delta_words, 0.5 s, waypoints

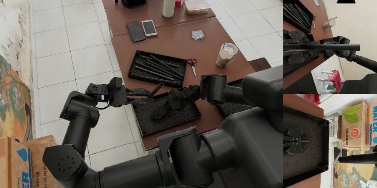R 61 966 428, -71 65 -25, -34 -1 94, 0. L 30 776 437, 88 43 20, 11 22 -97, 15. Camera 987, 0 86 50, 100 0 0

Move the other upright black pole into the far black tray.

R right 3 down 6 tipright 1 L right 22 up 77 away 101 tipaway 12 cw 8 tipleft 14 close 15
